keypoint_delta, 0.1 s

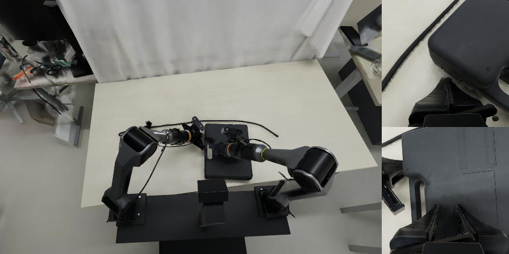R 138 881 333, -17 92 36, 97 23 -11, 25. L 39 943 434, 52 76 38, 59 0 -80, 0. Camera 956, -1 89 45, 100 1 0

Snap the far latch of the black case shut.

R507514493507507490517504489 L459471498499497509498497508
